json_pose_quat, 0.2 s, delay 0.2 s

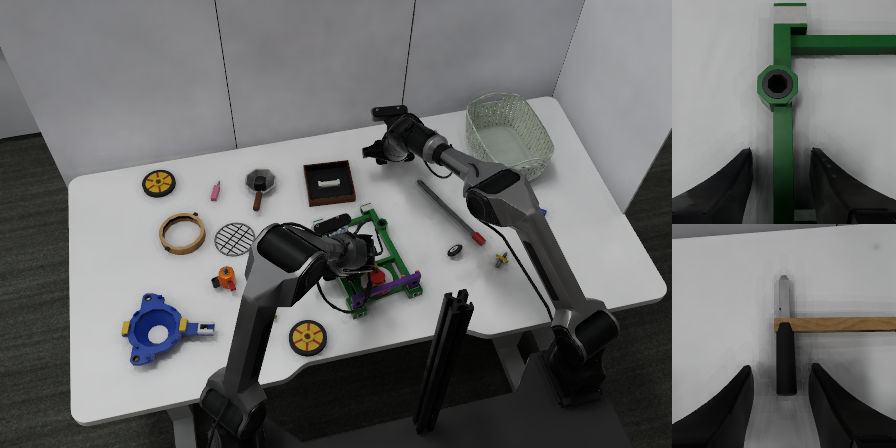R 573 -116 30, 49 -4 -87, -7 -100 1, 36. L 319 68 15, 49 9 -87, 17 -99 -1, 37. Camera -433 230 1231, 57 -12 -81, -21 -98 0
{"right": {"position": [0.573, -0.116, 0.030], "rotation": [0.013, 0.967, -0.030, 0.254], "gripper": 0.036}, "left": {"position": [0.319, 0.068, 0.015], "rotation": [0.025, -0.963, -0.081, -0.254], "gripper": 0.037}}

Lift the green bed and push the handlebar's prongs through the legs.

{"right": {"position": [0.576, -0.118, 0.025], "rotation": [0.010, 0.967, -0.031, 0.254], "gripper": 0.037}, "left": {"position": [0.323, 0.066, 0.016], "rotation": [0.024, -0.962, -0.088, -0.256]}}
